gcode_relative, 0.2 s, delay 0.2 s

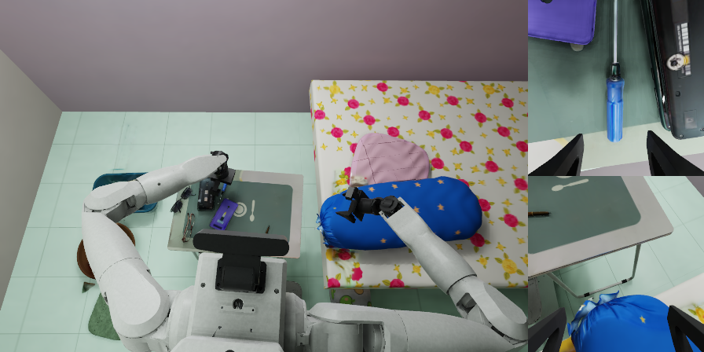R 450 -346 181, 25 66 -70, 94 -35 0, 80. L 567 160 54, 1 0 -100, 21 98 0, 48. Camera 34 -45 1362, 40 2 -92, 7 -100 1

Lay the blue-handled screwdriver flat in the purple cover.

T2 G91 G1 X-2.5 Y0.8 Z-2.2 A0.0 B0.1 C0.0 S48.2
